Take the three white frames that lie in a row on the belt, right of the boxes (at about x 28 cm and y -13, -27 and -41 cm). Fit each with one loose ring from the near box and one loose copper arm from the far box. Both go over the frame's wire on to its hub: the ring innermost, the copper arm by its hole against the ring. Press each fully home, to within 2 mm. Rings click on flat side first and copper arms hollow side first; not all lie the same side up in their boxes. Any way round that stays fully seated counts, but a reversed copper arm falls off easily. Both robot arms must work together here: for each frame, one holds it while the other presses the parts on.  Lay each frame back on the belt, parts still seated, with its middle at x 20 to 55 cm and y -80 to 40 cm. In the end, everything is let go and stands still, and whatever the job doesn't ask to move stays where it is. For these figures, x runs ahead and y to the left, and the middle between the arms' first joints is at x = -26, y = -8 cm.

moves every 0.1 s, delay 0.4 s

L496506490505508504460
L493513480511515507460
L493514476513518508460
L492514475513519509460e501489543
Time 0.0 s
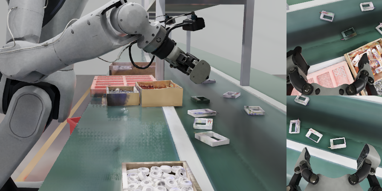C511 R541538488575560526532502405121e422528488 L536533652577560477473498404121e422525639

L493513475513519509460e504485549
L490517477515519509469
L491516476514519509484
L493514475513519508494e520484530
L494513476513518508500e524481532
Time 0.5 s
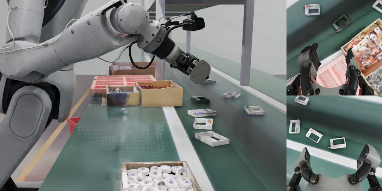C511 R541538488575560526532502405121e422528488 L532539642561574471447510416055e423523650

L491515478514518509500
L492514476513519509500
L493514475513519508500e538470526
L493514479514518508500e543464525
L493514480514519509500
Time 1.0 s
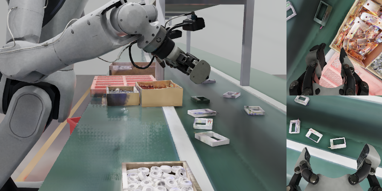C511 R541538488575560526532502405121e422528488 L527547630538589474421517442031e432515665

L497517483512515507500
L499521486509511504500e526490493
L499514492504506502500
L501504498
L502499501
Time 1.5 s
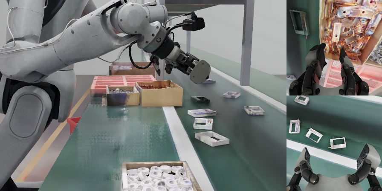C511 R541538488575560526532502405121e422528488 L523555618516598486404512474031e450503673

hold
hold
L502512497500502500500
L503525493500504501500
L500528494
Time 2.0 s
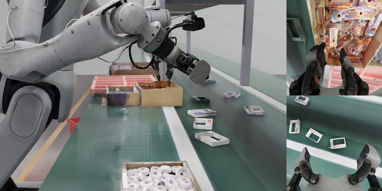C511 R541538488575560526532502405121e422528488 L523559615512599491402510482031e456501671

L500524496e508494501
L500516499e510488506
L502509504
L501504502
hold
L500500499500500500469
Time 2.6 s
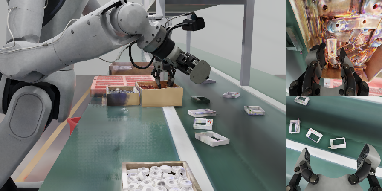C511 R541538488575560526532502405121e422528488 L524569612511599489402509485031e457501669

L500500499500500500469
L500500499500500500479
L500500500500500500479
L500500500500500500479
hold
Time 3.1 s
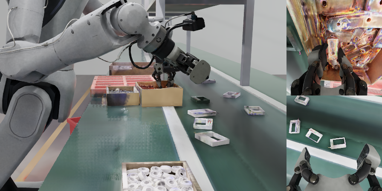C511 R541538488575560526532502405121e422528488 L524571613511599490402509485022e459500670

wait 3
R495501511509499506460 L500495500
R489501523518497512460 L500491500
R489499525521497513467 L501476498
R490500524521497513486e506494481 L501463497498499499490e510477514
R490501524521497513500e503492476 L500463481487497498490e503478518
R487504522518497514500 L498471471480496497490
R487503524519497515500 L493480465476495498490
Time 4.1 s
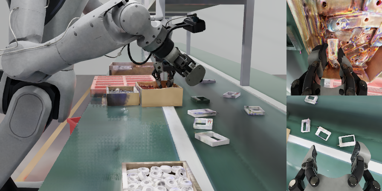C511 R537538494567563539533522408085e424528487 L524569613510599491401509485022e459499671

R489501526521496514500e505496489 L491484464475495498490
R490501526522497513500e502495486 L491486465476495499490
R488504523519497515500 L491486465476495499490
R487504525520496515500 L491486464475494499490
R488501527521496514500e501499497 L490487465475494499490
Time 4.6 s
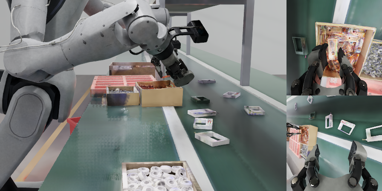C511 R531538508549557566527562427076e427526483 L523553599516591462403507476022e456494677

R488501527522497514500e498498495 L490487464475495499490
R487505524520497515500 L490487464476495499490
R487505525520497515500 L490486463475495499490
R488502527521497514500e499502504 L490486463475495499490e477526481
R488501527522497514500e499500501 L491488464475494500490e477528476
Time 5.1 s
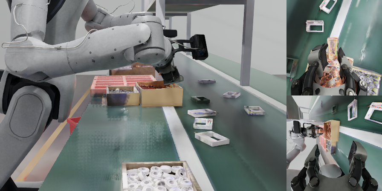C511 R525537522532536588512590459076e429526481 L520545580525564427406497465022e446500678

R486505525520496515500 L491487464475494500490
R487504527521496515500 L494495480486497500490
R488502528522496515500 L496502494496499501490
R493500530515497511500e500502505
R498498532509499506500e501500500
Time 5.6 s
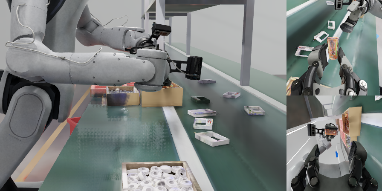C511 R518537535520507598488599495076e428526483 L517536561534525409409483461022e437510671

R498500519503499502500
R498500507
hold
hold
hold
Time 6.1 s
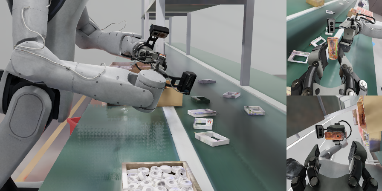C511 R515537548517484597470593521076e428528488 L516536558536518408410480461022e434513668

hold
R502498511500498501500
R504495522500497501500
R505494524
R504494521501498501500e509497493
R503495514e507496487
R500500507
R501500503
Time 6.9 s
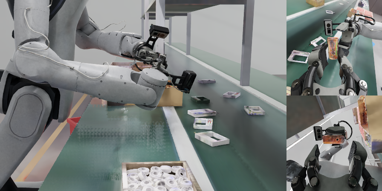C511 R515536555515484598468593520076e430528489 L516536558536518408410479461022e434513668

R501500501
R501500500499500499460
R500500500499500499460
R500499500500500500460
R500500500500500500460
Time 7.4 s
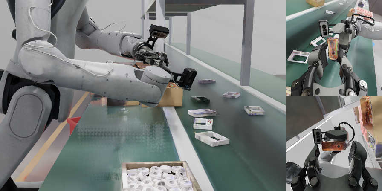C511 R516535560514484598467592520076e432527487 L516536558536518408410479461022e434513668

R500500500500500500460
R500500500500500500460
hold
hold
hold
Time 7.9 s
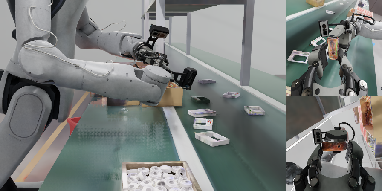C511 R516535560514484598467592520061e432527487 L516536558536518408410480461022e434513668

hold
L500499500500500500517
L500499500500500500517
L501500500500500500514
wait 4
L495498512
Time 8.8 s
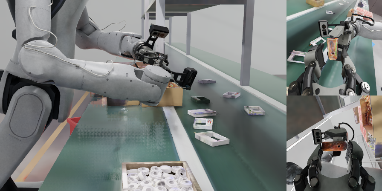C511 R516535560514484598467592520061e432527487 L515535558536517408410479461038e434513668

L490495524
R494507502492497493490 L486500534504496502489
R487514504484495485490e504491476 L483505536508491504489
R486515504481494482490e505488470 L481511532512486506493
R484517503480492483490 L481515527514483508500
R484516503480492483490 L479515524515483508500
R485515504481493482490 L480514524515483508500
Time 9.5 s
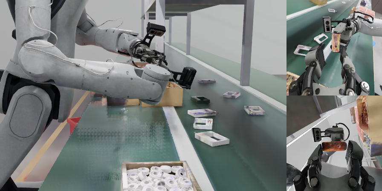C511 R515537560512488599470594515061e432527486 L513535566539520410412479458034e430509674

R485514504481493482490 L481514523514483508500e478497500
R484515504481493483490 L481514523514483508500e481502496
R484515504481493483490 L481513523513483508500
R483516504481493484490 L481513521513483508500
R483515504481493484490 L482514521514483508500
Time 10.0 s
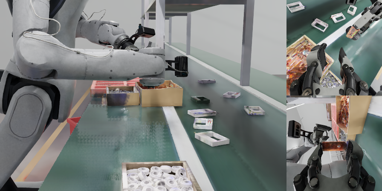C511 R507546563501524597506597476061e434522474 L505543584561550438436486425028e417501683

R483515504482493483490 L482513520514483508500
R484514505482492483490 L485512521514483507500
R483515505481492484490 L485512520513483507500e492523471
R484513506482493483490 L485514522513482507500e484526463
R484513506482493483490 L482517523514481509500
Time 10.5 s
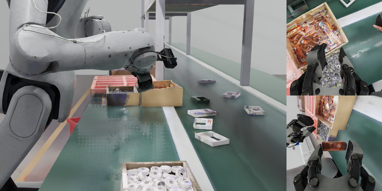C511 R500555565503556583538576447061e433519469 L497552598566572478466503406028e411505678

R483514506482492483490 L484519521513483508500
R483514506482492483490 L486520518511485507500
R482516507482492484490 L486517512505490506500
R482519509482492485490 L493508503501496503500e482500479
R487524507489494490490 Le490499489
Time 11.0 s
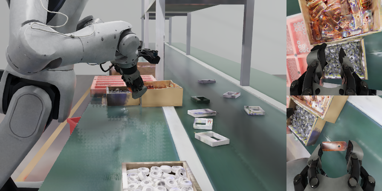C511 R493564566516579559564537433061e434518467 L490558611557580519495527404028e407515663

R492530506496497496490 L498501500
R497526499
R497518500
R499508500
R499504500
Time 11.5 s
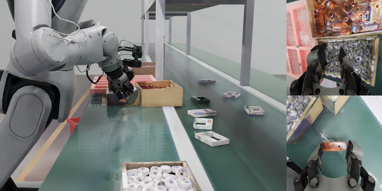C511 R487574568532586539576501435060e436520471 L487563615550581531504533406028e395519645

R499501500500500500518
R500501500500500500518
R500501500500500500515
hold
hold
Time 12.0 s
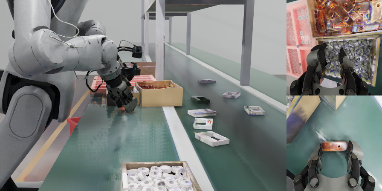C511 R487580568532586538576500435061e435521472 L487563615550581531504534406028e395519645

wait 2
R500487499
R501475498500499500500
R517476482498493498496
R530486464495487498500e513482477
R541494450492486496500e514477473
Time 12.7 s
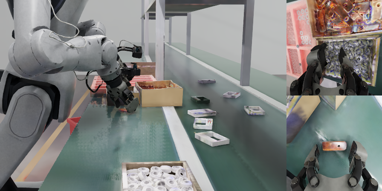C511 R486579568532587538576500435077e436520471 L487563615550581531504534406028e395519645

R542498449492485496500
R542500447492485496500
R543500446492486496500
R543500446492485497500
R543499447492485497500
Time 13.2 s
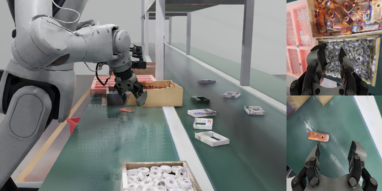C511 R496572556525589539588496453074e441513463 L487563615550581531504534406028e395519645

R543498447492486496500
R542498449492485496500
R542499449492485496500e515488498
R541499449493486497500
R540498449493486497500
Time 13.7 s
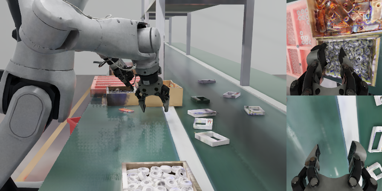C511 R514573531518592534598487483074e448502455 L487563615550581531504534406028e395519645

R541498451493485497500
R540498449492484497500e541448497
R543495442490484497500e538456504
R542495445491486496500
R537499457493487497500
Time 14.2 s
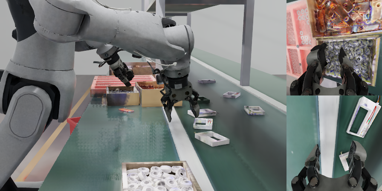C511 R533574508513595529597482515074e457494454 L487563615550581531504534406028e395519645

R521501477496493498500
R509498493
R502498502
R502499501
R502499501
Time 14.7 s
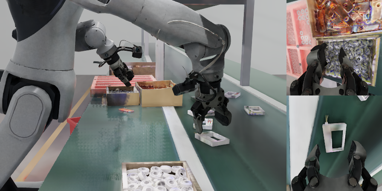C511 R550575485511597520589481542074e473480457 L487563615550581531504534406028e395519645

R501498500
R501499500
hold
hold
hold
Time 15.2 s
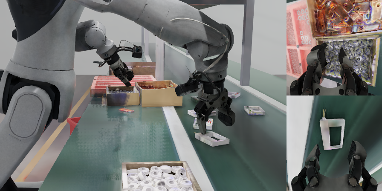C511 R551575484511597519588481543074e475479460 L487563615550581531504534406028e394519645

R499508502500500509500 L499512500500501500500
R498517503500500518500 L498524500500503499500
R502517504498500515500 L497528502e486495492
R504514504498500509500 L498524502501502501500e485497485
R501510503499500504500 L498517501
R499509501 L500511503
R499505500 L501505502
R499502500 L500504502e497500494
R499501500500500500460 L499504502501500501473e497500494
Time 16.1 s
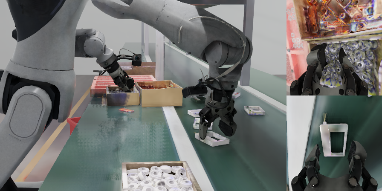C511 R551581486491598520590499543073e486482476 L487572615552580529502534406028e391517643

R499501500500500500460 L498504502500499501473
R499500500500500500460 L498503501500500501482
R499500500500500500460 L498503501500500501482
R499500500500500500460 L498502501500500501482
L498502501
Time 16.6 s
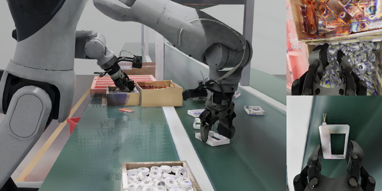C511 R551583486491598519590500543061e487483479 L488573615552580529501533406019e390517641

Re502497503 L498502501
Re502497503 L498502501
L498502501
L498502501
L498502501
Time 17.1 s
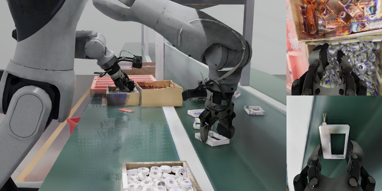C511 R551583486491598519591500542061e486483478 L488573615552580529501533406019e390517641

L498502501
L498502501
L498502501
L498502501
L498502501
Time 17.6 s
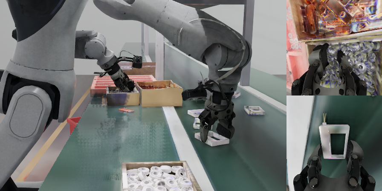C511 R550583486491598519590500543061e487483478 L488573615552580529501533406019e390517641

L498502501
L498502501
R500497500 L498497501
R500494500 L498493501
R498487499500501494490 L504478494496502500490
R497481499501501488490 L509464486492504500490e494500484
R487478510507504489490 L518467474484507499490e497502481
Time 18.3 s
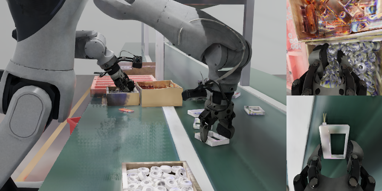C511 R550583486491598519590500543061e486482477 L488573615552581529501533406019e390517641

R480480520511508493490e467488458 L520478464476508500490
R473488530515510500490e477492474 L523481464476509500490
R474492531515510505490 L526478465476509499490
R475494534515510507490 L527479464476509500490
R475495536516511507490 L527481464477509502490
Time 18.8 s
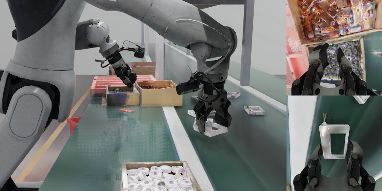C511 R549575490506597523591485539061e477478461 L490563607550586510492516402019e390518637

R474495536516511507490 L527484461478510505490
R474496535516511507490e489500492 L528486460478510507490
R474495535516510507490e490500493 L530488458480510510490
R474496533515510507490 L529490458482511513490
R475495535515510507490 L530490456483512514490e570500498
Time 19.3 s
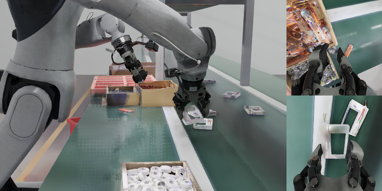C511 R536571509505587549598485515061e468477453 L500555586543582462474471408019e402523633

R473496536516510507490 L530492456484511515490e571494502
R483498521509506504490 L527497459487511514490
R492501505502501502490 L523497456487511514490
L514503463492507508490
L507509472497502502490e519493503
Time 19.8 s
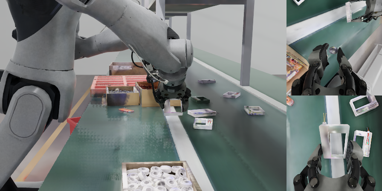C511 R525567528508570571600496493061e463479449 L512551564513569428469434431019e429526626

L500508485e508498510
L499505498
L502499499
L502498499
L501498499
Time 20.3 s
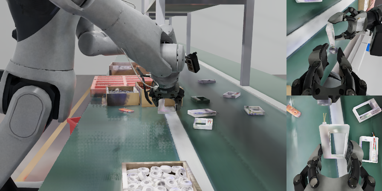C511 R521567531508567574599499490061e461480449 L519553546493557418473420446019e449521623

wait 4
L499501499504500500490
L498503497507501500490
L498502495504501499490
L499502494e508497514
L499504494e509497517
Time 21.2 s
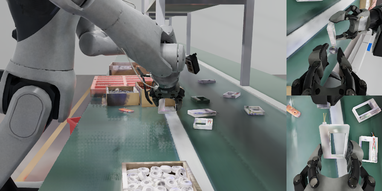C511 R522567531508567574599499490061e461480449 L519554546493559419473421445019e450520624

L498508496
L498508494
R499498503 L497507492
R499497504 L497505491e506497506
R499497505 L497502490e508496508
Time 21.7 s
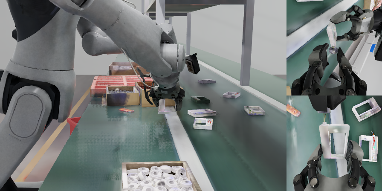C511 R522567530508567574599499490061e461480449 L519555544494562422472424441019e452519628

R499498505 L498501495
R499498504 L498501495
R499498504 L498500495
R499498504 L498500496
R499497505 L498500496
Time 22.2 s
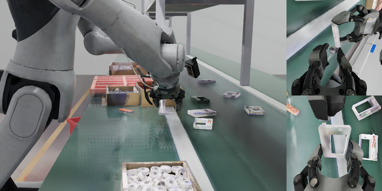C511 R522568530509567573599499489061e461480448 L519558541494563423472424441019e454519630

R499497505 L498500496
R499497505 L498499496
R499497505 L498499496
R499497505 L498499496
R499497505 L498499496
R499497505 L498499496
R499497505 L498499496
R499497505 L498499496
R499497505 L498499496
R499497505 L498499496
R499497505 L498497499
R499497505 L499495503
R499498505 L499494503
R500499502 L500495502
L499495500e506496511
L500494500e507496513
R500502499 L500493500
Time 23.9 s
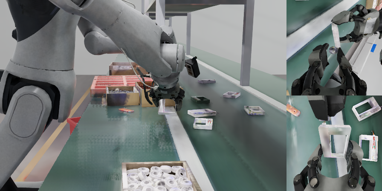C511 R522567531508567574599499489061e461480449 L519557542493563423472424441019e455518630

R500502497 L500492499
R500502497 L500491498
R500503496 L500491498
R500502497 L501492497e507495507
L500495499e507495509
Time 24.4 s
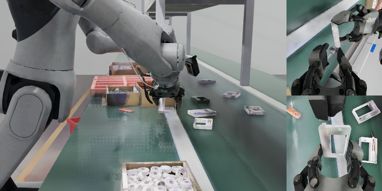C511 R522566532508566575600499490061e462480449 L518556543493563423473425440019e456517634

L500497500502501500490
L500497499504501500490
L500496500506501499490
L500496501507501499490
L500495504508501499490
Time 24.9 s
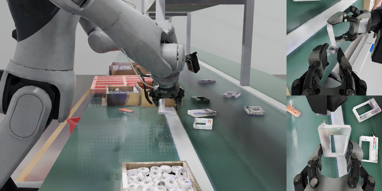C511 R521567531508567574600499490060e461480449 L518553543493563422473424441019e458516636

L501495507508501499490e514489510
L501496504504501499490e511491510
L502499503
hold
hold
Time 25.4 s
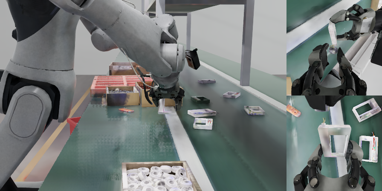C511 R521567531508567574599499490060e461480449 L518551544493572431472432433019e461514636

hold
R500497502502500500490 L499498503496498502490
R500493504504500500490 L499495505492496504490
R500491504505500500490 L499494507489495504490
R500489505505500500490 L498492507487495504490
R500488506506500499490 L497491508485494504490e481508514
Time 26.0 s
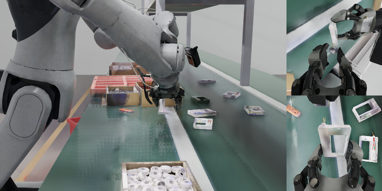C511 R522567531508566575599499490060e461480449 L519550544493573432471433432019e463512639

R499486507507500499490 L498490508483493504490e478509514
R498486508507499499490 L497491509483493504490
R499485508507499499490 L496491507483493505490
R499486508507499500490 L496491506483493504490
R498486508507499500490 L497491505483493504490
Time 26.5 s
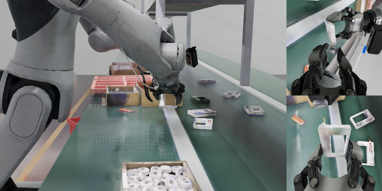C511 R522561534509558581599499489060e461480448 L518545547496554416481417447019e456516643

R499487507506500499490 L497493503484494504490
R499488506506500499490 L497494502486494503490
R499489506505499499490 L497496501488495503490
R499491506504499500490 L497496500489496502490
R500495504 L499499500494497502490
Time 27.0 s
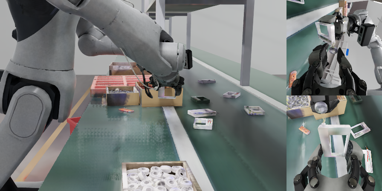C511 R522554537509547588600500490060e460480448 L517539550504526403491404474019e444521645

R499499502 L499502501
R499500501
hold
hold
L500501497500499500490
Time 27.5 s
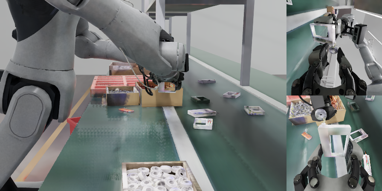C511 R522550539509541591600500491060e459480447 L516537550510509401495401490019e438523643

L501501495500499499490
L500500494
L500499495
L501500496
L502500497
L501500497
L501500496
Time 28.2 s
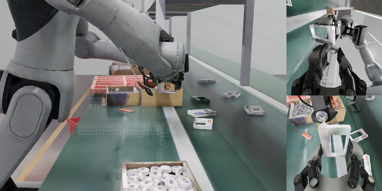C511 R521550539509541591600500491060e459480447 L517537549511509401495401490019e437523642

L500498497502501499490
L500495498504503499490
L499494498507504499490
L500494498509505499490
L500494498512505498490
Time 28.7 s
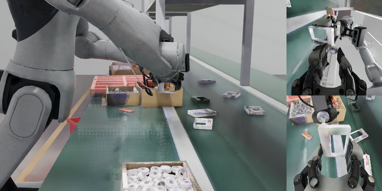C511 R521550539508542591600500491060e459480447 L517537548511509401495401490019e439523641

L501495498514505498490
L501495498514505498490
L501495498514505498490
L501494497514506499490
L502494496515507500490
